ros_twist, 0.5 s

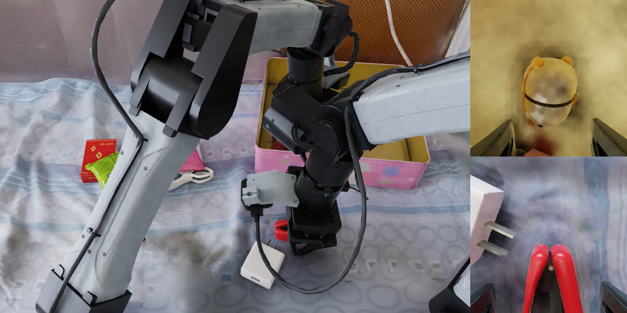R 172 -53 21, 0 16 -99, 100 -2 0, 72. L 397 -97 31, 15 -14 -98, -68 -73 1, 54. Camera -156 51 548, 67 -2 -74, -2 -100 0

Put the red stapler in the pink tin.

right_twist: {linear: {x: 0.003, y: 0.003, z: -0.007}, angular: {x: 0.01, y: -0.01, z: 0.00}}
right_gripper: {position: 0.071}
left_twist: {linear: {x: -0.024, y: 0.055, z: 0.083}, angular: {x: 0.07, y: 0.10, z: 0.28}}
left_gripper: {position: 0.055}
